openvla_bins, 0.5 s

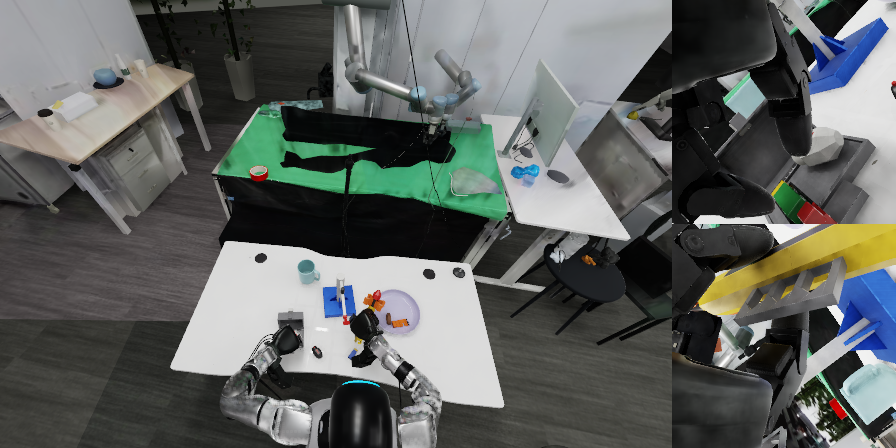R 112 371 1093, 30 9 95, -86 -41 31, 27, tips -9 67 131, -8 103 129, -48 45 62. L -183 443 1084, -25 22 94, -92 25 -30, 30, tips 5 -69 131, 6 -104 130, -40 -46 63. Camera 1163, 2 -66 -75

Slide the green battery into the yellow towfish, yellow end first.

129 127 128 128 128 128 0 128 128 128 128 128 128 128 128 128 124 131 130 131 129 129 72 128 128 128 128 128 128 128 128 128
